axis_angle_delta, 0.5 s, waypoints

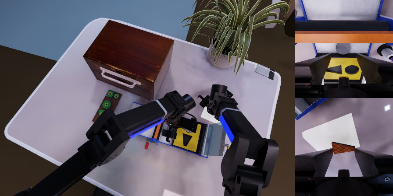R 576 -236 31, 37 -20 -91, 47 88 0, 47. L 415 -66 68, -1 -14 -99, 100 0 -1, 61. Camera 225 -25 803, 36 14 -92, 32 -95 -2

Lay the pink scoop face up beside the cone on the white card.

right position: 0.0 -0.2 0.1; rotation: -0.91 -0.14 -0.40 0.9; gripper: 4.1
left position: 0.2 -0.2 -0.1; rotation: -0.72 -0.69 0.04 0.8; gripper: 6.0
